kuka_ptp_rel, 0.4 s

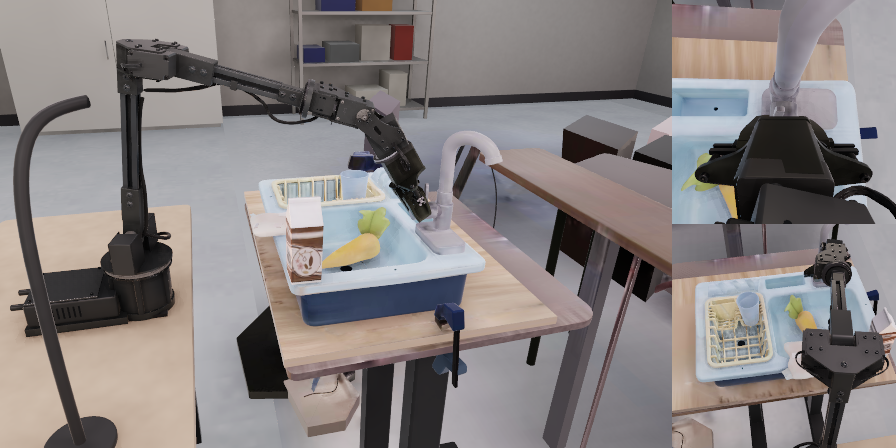R joints -14 7 7 3 44 -16, 398 -93 100, 50 -8 -86, -2 -100 8, 25. Camera 108 -716 384, 24 88 -42, 97 -26 1

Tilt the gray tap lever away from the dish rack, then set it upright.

PTP_REL {A1 -5.85, A2 1.98, A3 -2.54, A4 17.30, A5 5.75, A6 -9.72}
GRIP(18.7)
